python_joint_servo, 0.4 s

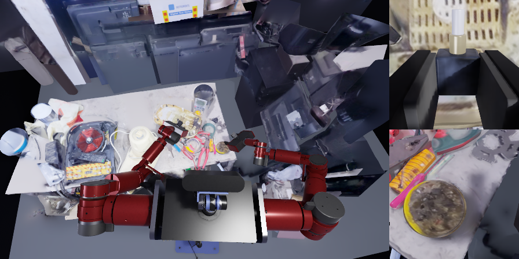R joints 157 -65 -15 89 39 -35 -133, 487 -179 153, 44 43 -79, 69 -72 0, 73. L joints -113 -113 115 -57 7 53 -3, 577 145 111, 47 -33 -82, -50 -87 6, 21. Camera -85 47 1392, 46 1 -89, 3 -100 1
right.servo_j([2.746, -1.128, -0.257, 1.552, 0.677, -0.611, -2.329])
right.gripper.move(0.073)
left.servo_j([-1.981, -1.966, 2.002, -0.999, 0.120, 0.932, -0.045])
left.gripper.move(0.021)

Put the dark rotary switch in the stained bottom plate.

right.gripper.move(0.072)
left.servo_j([-2.066, -1.966, 1.989, -0.812, 0.089, 0.817, -0.055])
left.gripper.move(0.000)
